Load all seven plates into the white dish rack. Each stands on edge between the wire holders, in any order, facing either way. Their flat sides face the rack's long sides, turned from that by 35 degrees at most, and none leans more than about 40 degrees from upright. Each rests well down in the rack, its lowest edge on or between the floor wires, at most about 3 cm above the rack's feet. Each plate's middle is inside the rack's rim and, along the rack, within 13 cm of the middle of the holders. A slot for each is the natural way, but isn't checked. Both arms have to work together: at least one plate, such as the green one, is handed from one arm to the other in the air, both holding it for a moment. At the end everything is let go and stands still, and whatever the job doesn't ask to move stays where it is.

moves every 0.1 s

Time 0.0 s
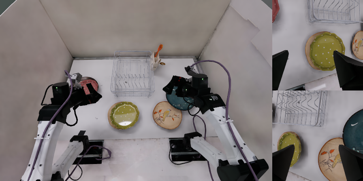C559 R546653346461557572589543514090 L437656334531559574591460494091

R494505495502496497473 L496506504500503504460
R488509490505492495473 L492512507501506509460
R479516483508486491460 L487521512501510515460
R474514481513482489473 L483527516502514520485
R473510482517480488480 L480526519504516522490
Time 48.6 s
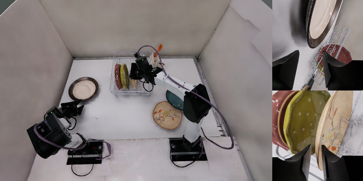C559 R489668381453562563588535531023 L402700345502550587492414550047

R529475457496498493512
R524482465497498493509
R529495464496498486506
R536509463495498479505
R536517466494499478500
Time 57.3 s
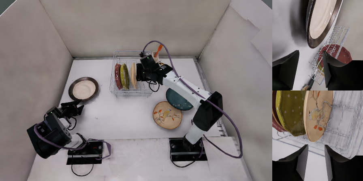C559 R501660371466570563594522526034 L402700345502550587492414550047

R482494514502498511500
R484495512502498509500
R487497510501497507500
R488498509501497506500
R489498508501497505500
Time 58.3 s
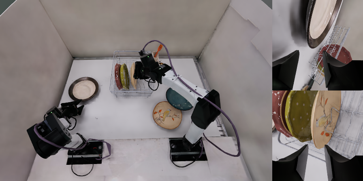C559 R497659375458566563591531528034 L402700345502550587492414550047

R499496500
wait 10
R499503501
R497507502500499499500
R495512505
R492518508
R489523512
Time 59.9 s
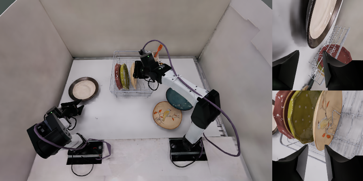C559 R496658376457565563590532528034 L402700345502550587492414550047

R488528514
R488530515
R488527515
R487523515
R487520516
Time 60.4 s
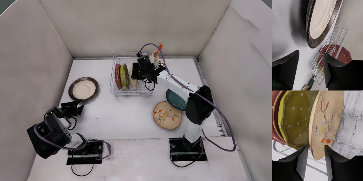C559 R493668380458567562591531527034 L402700345502550587492414550047

R488516514
R490512513
R492508509501499500495
R493505507501499500495
R494504506
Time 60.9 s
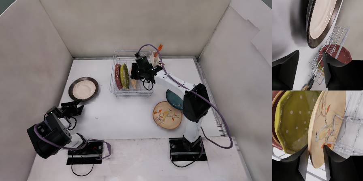C559 R491670382458566562591532527029 L402700345502550587492414550047

R496505505
R496506504
R497506504
R498504502500499499471
R498500501501499500471
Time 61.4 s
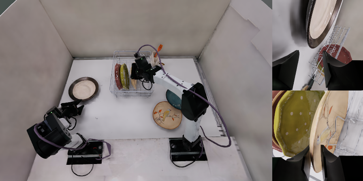C559 R490672383457566562590532528019 L402700345502550587492414550047

R500499501501500499481
R503501500501500499491
R503501501501500499491
R503501501500501499491
R504498500501500501491
R506495500502500503491
R509491501503500506491
R512486501504501509491
R515481502504501511491
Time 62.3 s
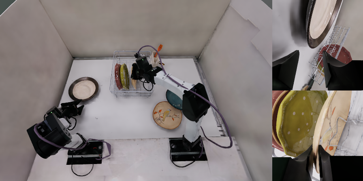C559 R490671383455564562589534530010 L402700345502550587492414550047

R515476502505501512491
R513472503504502511491
R511467503504502511491
R510462502504502511491
R510457502505502512491
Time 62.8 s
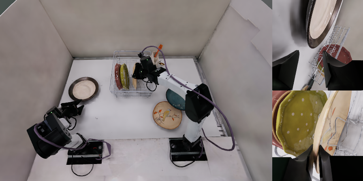C559 R492670383450561562586540530010 L402700345502550587492414550047

R508453501505502513491
R506448500506502513491
R503445500507502512491
R500442500507502512491
R499440501508501513491
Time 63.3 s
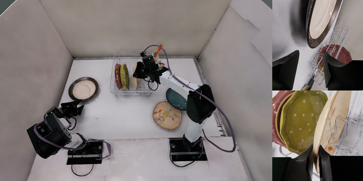C559 R493668383448560561585546528009 L402700345502550587492414550047

R499436502508501514491
R500431503509501514491
R502426503510501514491
R501428503511501514491
R501427503511501513491
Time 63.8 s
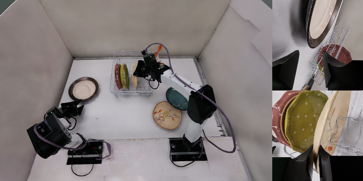C559 R494664383447559561584549526009 L402700345502550587492414550047

R500426502511500513491
R501425502510500512491
R502424502511500512491
R500425501510500512491
R499427500510500511491
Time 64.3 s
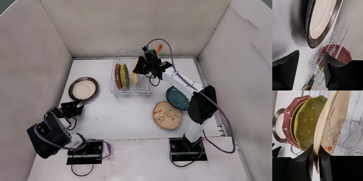C559 R494657384446558561582550526010 L402700345502550587492414550047

R494429499510500510491
R490434500510500510491
R490441499510501509491
R489449499509501509491
R487455498508500508491
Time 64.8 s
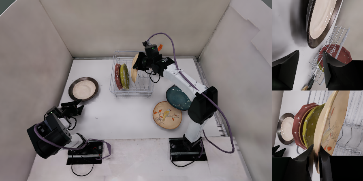C559 R494650385446556563582551526010 L402700345502550587492414550047

R484456498507499508491
R481455499508499509491
R483458501508499509491
R484463501507499509491
R485466501506499508491
